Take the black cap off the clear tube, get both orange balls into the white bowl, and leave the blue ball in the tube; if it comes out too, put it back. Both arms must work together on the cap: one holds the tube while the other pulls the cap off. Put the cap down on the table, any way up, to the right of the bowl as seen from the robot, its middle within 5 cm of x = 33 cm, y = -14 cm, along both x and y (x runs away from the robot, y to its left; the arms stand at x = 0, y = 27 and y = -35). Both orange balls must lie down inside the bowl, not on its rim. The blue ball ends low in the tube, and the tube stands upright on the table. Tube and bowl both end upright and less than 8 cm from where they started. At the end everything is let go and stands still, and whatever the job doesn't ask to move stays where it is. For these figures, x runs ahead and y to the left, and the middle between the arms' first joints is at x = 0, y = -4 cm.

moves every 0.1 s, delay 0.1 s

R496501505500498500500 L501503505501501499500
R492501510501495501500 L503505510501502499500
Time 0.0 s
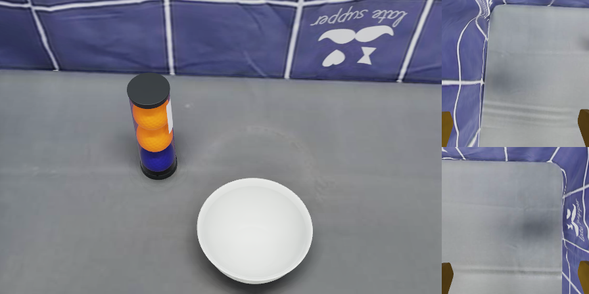C554 R602571316499589546600503497093 L422569319496588547600503503093

R480503523502488502500 L507512524504506497500
R470504536504482503500 L511517537507510495500
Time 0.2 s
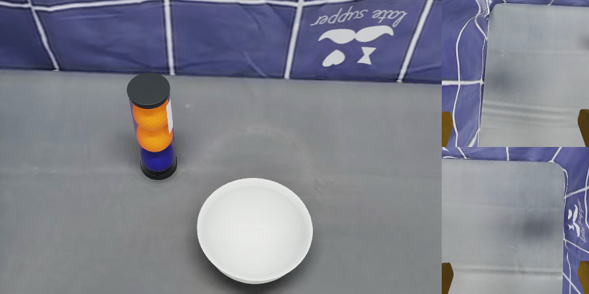C554 R601572317498589546600503499093 L422570320496589546600503502093

R456505548506475504493 L518525551510515492500
R447504555508471505493 L522526561513518491500
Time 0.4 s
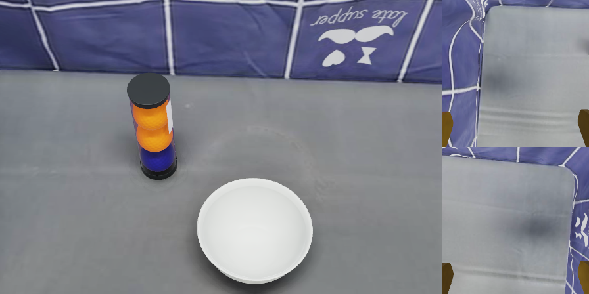C554 R595575324491589544599504510090 L423576326502588547600499498093

R440502555510469505493 L527527565516521490500
R435500554511469506500 L530525565518522490500
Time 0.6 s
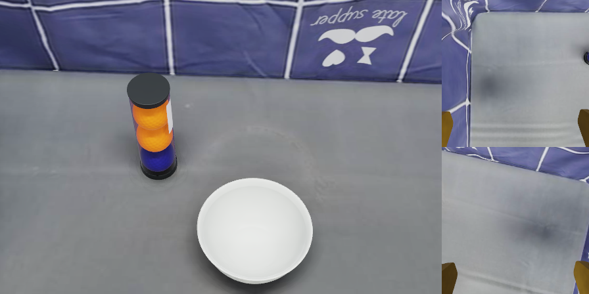C554 R589578330485589543597506521086 L425581332508587549600495493093

R431500548512469507500 L533526561520523490500
R428501544512469508500 L535526558521524490500
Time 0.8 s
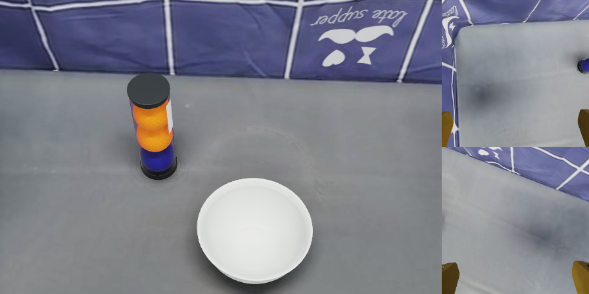C554 R580580338477588542593508536084 L429588340516584552598491484093

R425503538511469508494 L538527552522525489500
R423503534511469509494 L539527548523526489500
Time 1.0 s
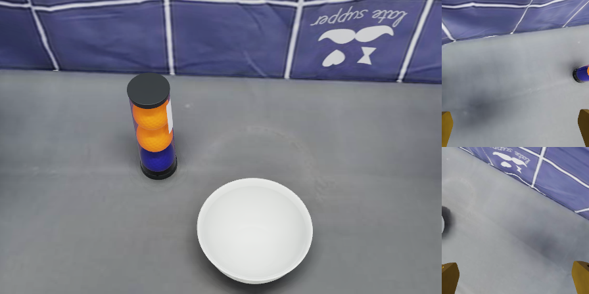C554 R569583344468586540586509550082 L433595347526580554596487474093

R420505527511469509494 L542527539524527489500
R419506522511469510500 L544526532525528489500
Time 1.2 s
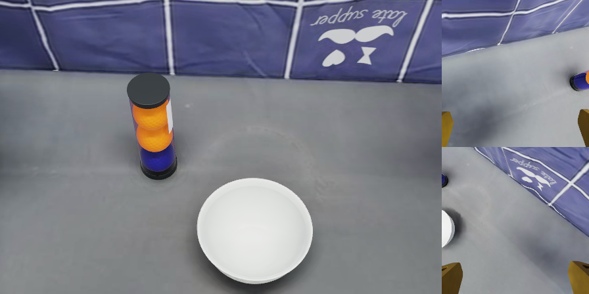C554 R555587350458583535575510565077 L439605353538573556590483461093

R417508515511469510495 L546525522526529489500
R416508512511469511500 L546524515527529489500
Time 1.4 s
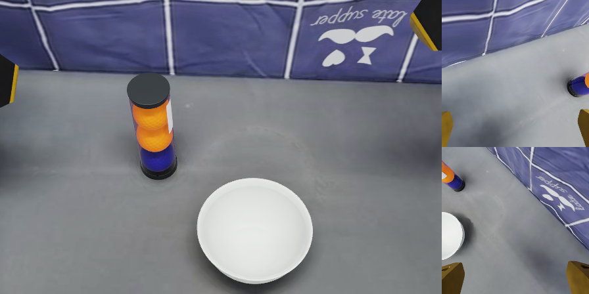C554 R543591352450581531564511576074 L445613356549566557584481450093

R416509505510470511500 L546521504528530488500
R415510501510470511500 L546519496528530488500
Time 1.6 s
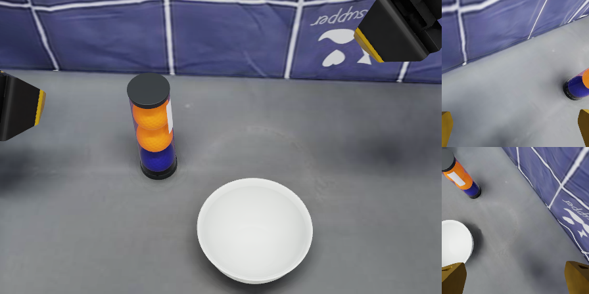C554 R531595353444579525552511585072 L450620356559559555577481439093

R416511494509470512495 L545515485528530488500
R417512489509470512495 L544513478529530488500
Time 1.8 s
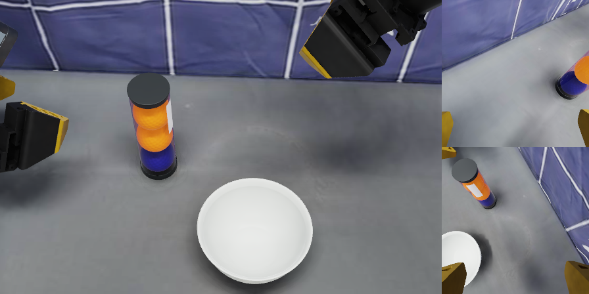C554 R521598352439577520543511590071 L455624354566552553570482431093

R428510488508474512495 L538507476527527490500
R438507488507477511500 L532502477525524491500
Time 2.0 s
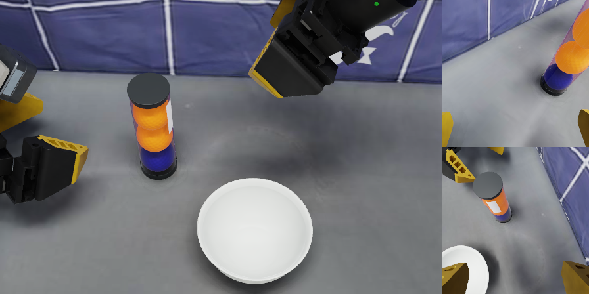C554 R509602350434574513529510595067 L460629349575544549560485422093

R455500493506483510500 L524494483521519493500
R467496496506487509500 L518492487517515494500
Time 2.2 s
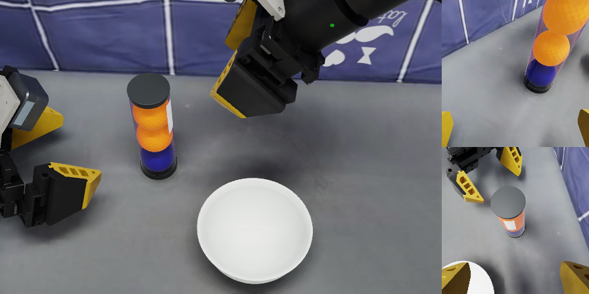C554 R499606348430572506518509598066 L464632345582535545551491414093

R480493498504491507500 L513492491512511496500
R486492500503494506500 L510495493508508497500
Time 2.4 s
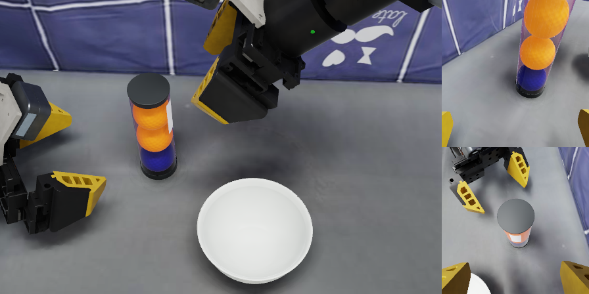C554 R497606348429570505515508599066 L465631345584532544548495412093

R489493500502495505500 L508497494505506497500
R490495499501495504500 L507499494503506498500
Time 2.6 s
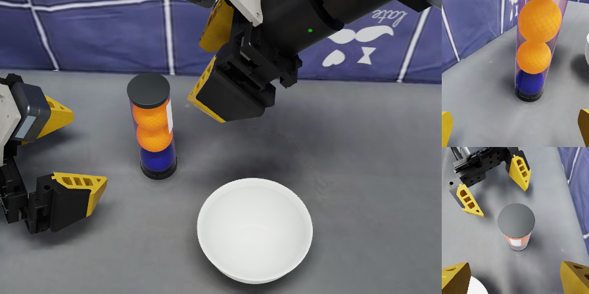C554 R497605348428570506514506599066 L466630345585530544547498411093

R490495499501496504500 L507500493501505498500
R491496498501496504500 L507500493501505498500
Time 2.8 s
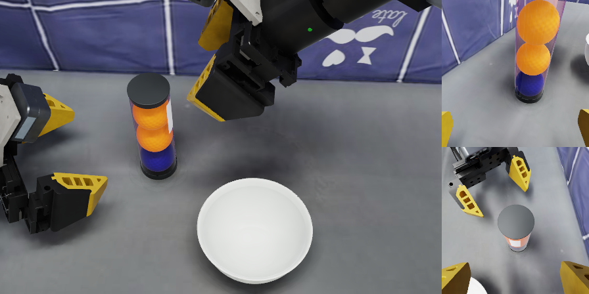C554 R496604348428569505513506599066 L466629345585529543546499411093

R493497497500496503500 L505501494500504498500
R494498498500497502500 L503501496500503499500
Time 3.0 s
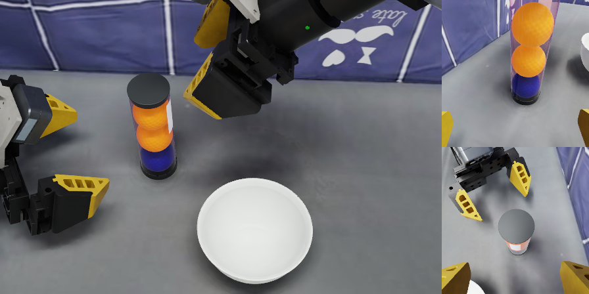C554 R495604348427568505512506599066 L467629344586528542544499410093

R497499499 L501501498
hold
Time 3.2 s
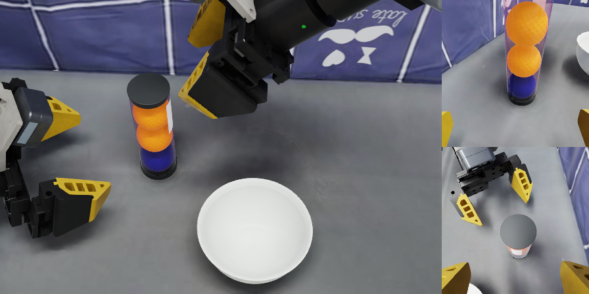C554 R494604348426567503510506599066 L467630343587528541543499410093

hold
hold
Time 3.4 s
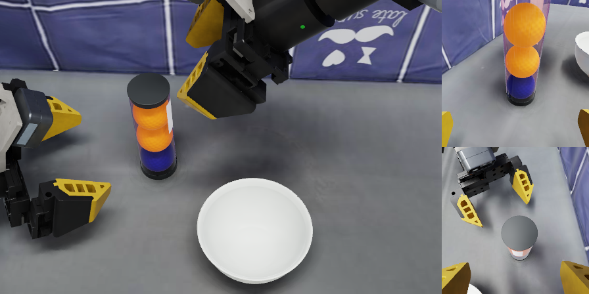C554 R494604348426567503509506599066 L467630343587527540542499409093

hold
R497504501 L505502502499502499500
R493508502 L510503504499504499500
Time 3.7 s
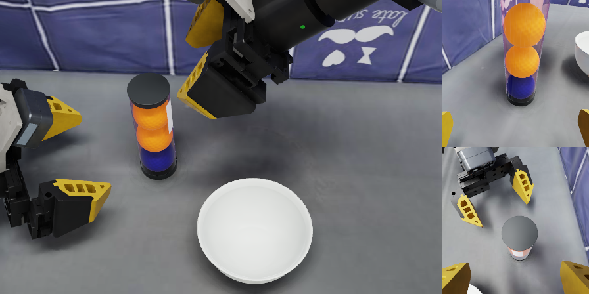C554 R494604348426567503509506599066 L468630343587527540542499409093

R482519504 L525506509500510497486
R473528507 L537505516503516495486
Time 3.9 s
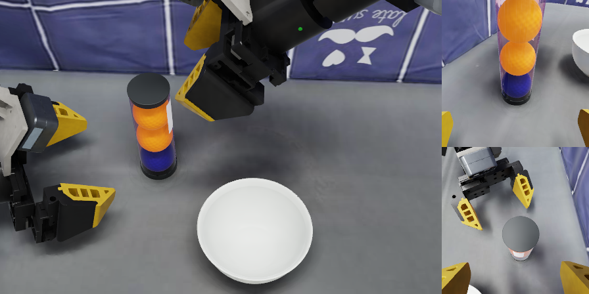C554 R492606348426567502508506599066 L470632343589527536538497408086

R471529508 L539504517504516495486
R475526508501503500500 L535501513504515495493
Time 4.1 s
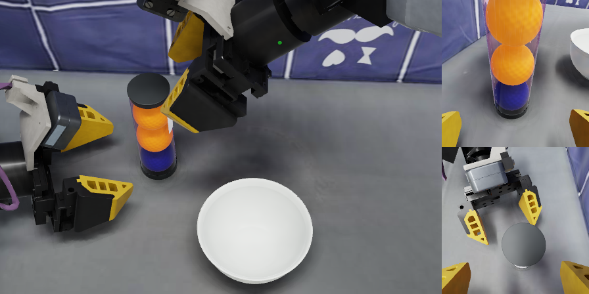C554 R488610347426567500506507600066 L476634345592526529531496405078

R484515510502505500500 L523496509504510496494
R491507512502506500500 L515494509504506497500
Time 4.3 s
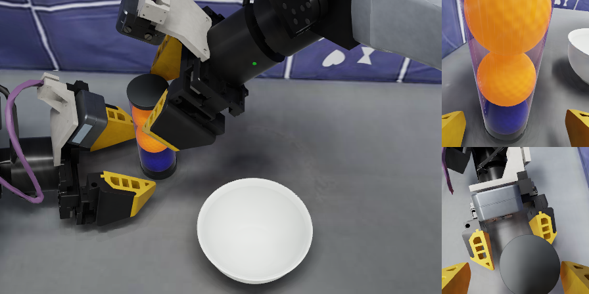C554 R484615347426567498505508600066 L482636346595524522523496403072

R496503512502506500500 L507494507503503498486
R499503510501505499500 L503494507502501499488
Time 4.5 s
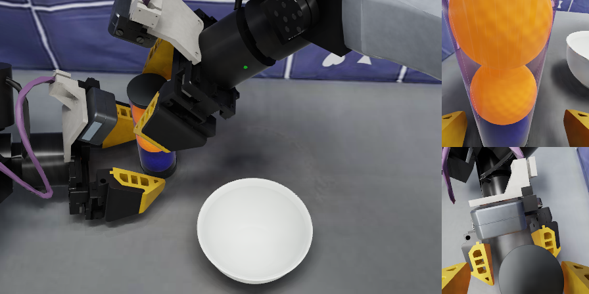C554 R483615347425566499505507600066 L484636346596522519520497402067

R500503509501505499500 L501494507502500499494
R501503508501505498500 L501494507
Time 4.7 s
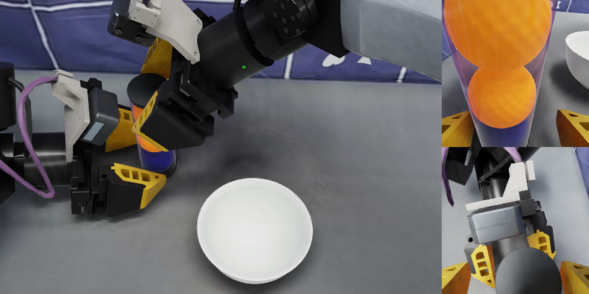C554 R482615348425566500505506600066 L484636346596522518519497402059

R501503508501505498500 L501494507
R501504508500505498500 L501495507
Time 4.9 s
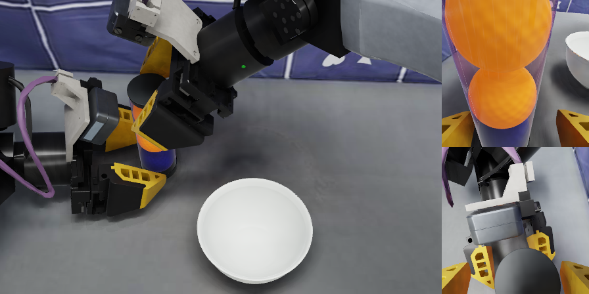C554 R482615348424566500505506600066 L484635346596522518519497402059

R501503507500504498460 L501495506502500499460
R501503505500503499460 L501497503501500499460
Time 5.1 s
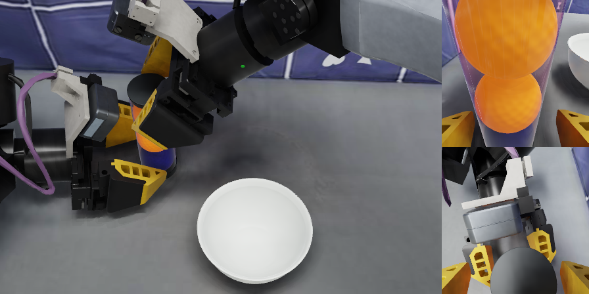C554 R482616349425566502508506600046 L484634348596521519519499402041

R501501503501502499460 L500499501500500500460
R501501501500501499460 L500499501500500500460
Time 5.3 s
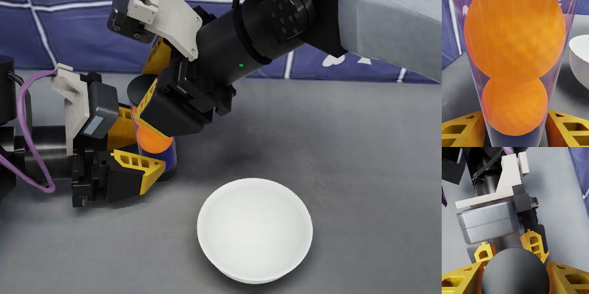C554 R482616349425566503509506599044 L484634348596521519519498402041

R501501501500501500460 L500499501500500500460
R501501501501500500460
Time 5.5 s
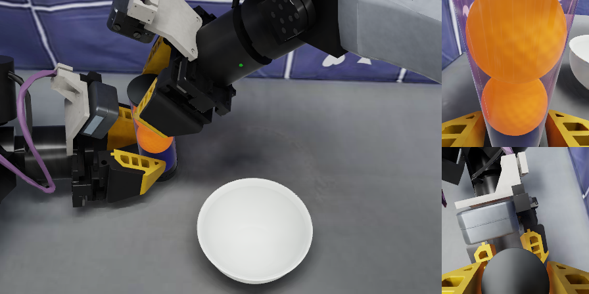C554 R482616349425567503509506599044 L484634348596521519519498402041

R501500500
R501499500
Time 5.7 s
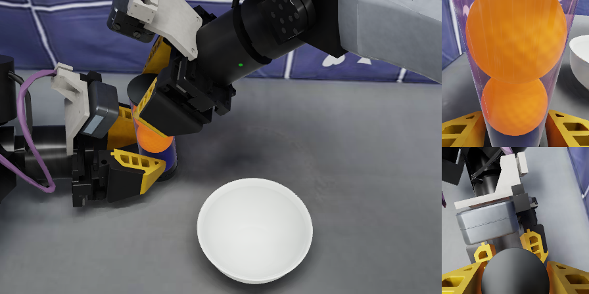C554 R482616350425567503510506599044 L484634348596521519519498402041

R501494500
R501489500
R501479500
R501470499
R500462498 L500502498
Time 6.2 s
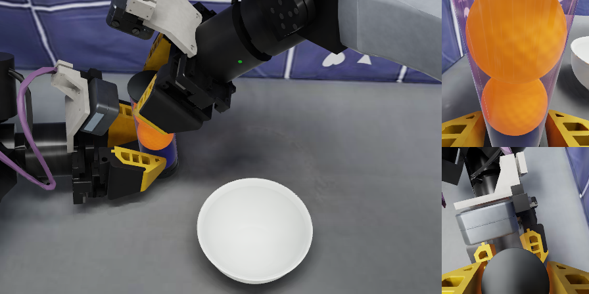C554 R482615350427568504511506599044 L484634349596520518519499402041

R500455498 L499504497
R499451499502498504490 L498505498
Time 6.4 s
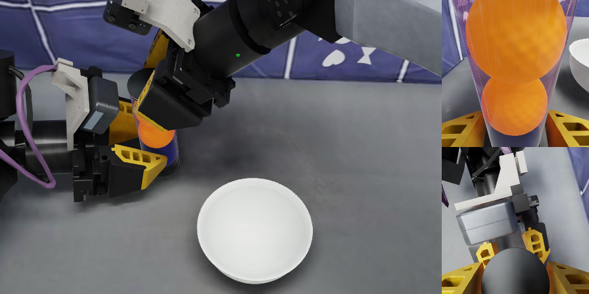C554 R483613350429570502511508599044 L485633348597519517518501402041

R499448499503498505490 L498506498497498501490
R503465495500498503490 L499499497
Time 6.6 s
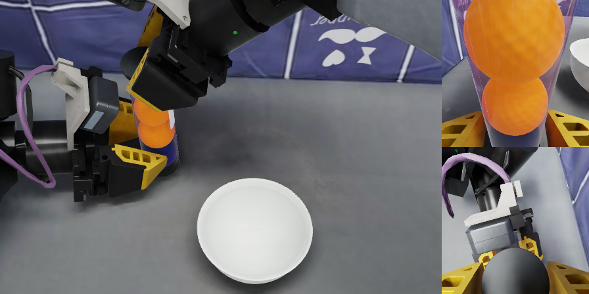C554 R481602352425566507511501599044 L485633348596520518519499402041

R507486491495498499490 L499493498
R513497488493498497490 L499483500
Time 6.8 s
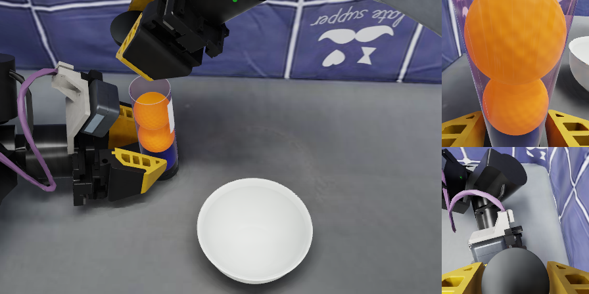C554 R481598352424565508511500599044 L485634348596520518519498402041

R516495487494498498490 L499474501
R524495485495498499490 L499471501
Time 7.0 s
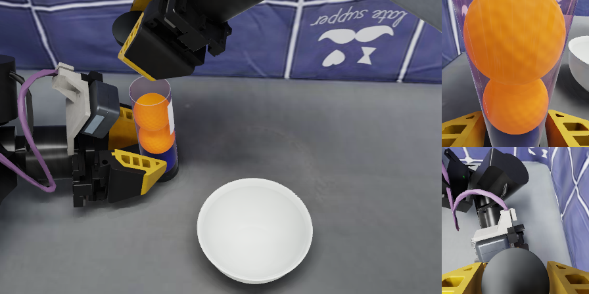C554 R481598351425566507511501599044 L485634347596521518519496402041

R531492482495498499490 L499467502503500500490
R527483485498497501490 L500471503504500500490
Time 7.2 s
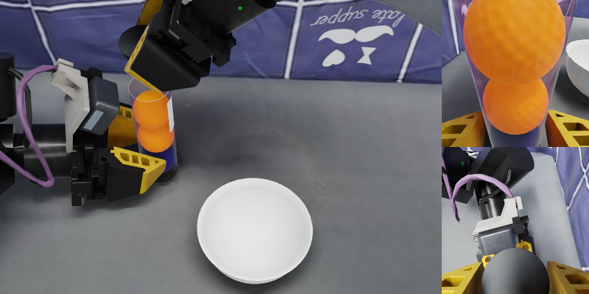C554 R484602349428569504512506599044 L484633347596522518519494402041

R517469490502497505490 L500476504505500500490
R509468490503496506490 L500479505506500500490
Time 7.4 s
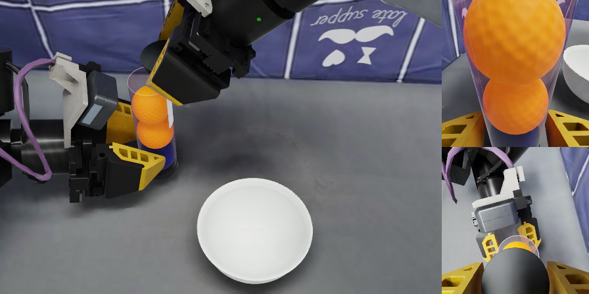C554 R487603349429571504513507599044 L484631347596522517519493402041

R506474488502495505490 L500479505507500500490
R504477489501495505490 L500478505507500499490
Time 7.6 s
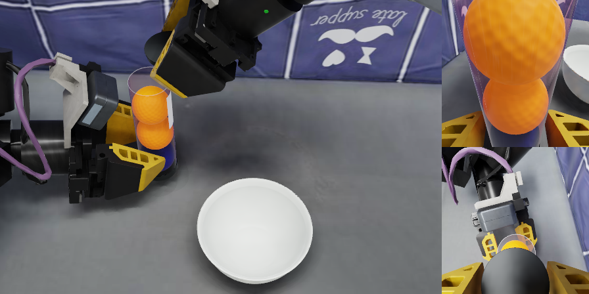C554 R488602349429570505513506599044 L484631347596523517520491402041

R504478489501495505490 L500478506508500499490
R504480490501496504490 L500480505507500499490
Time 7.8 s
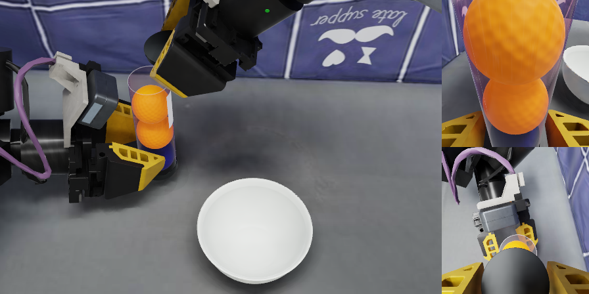C554 R488600348428569504511506599044 L484630347596522518520493402041

R504485493500498503490 L500485504506500499490
R503493496 L500491504504501499490
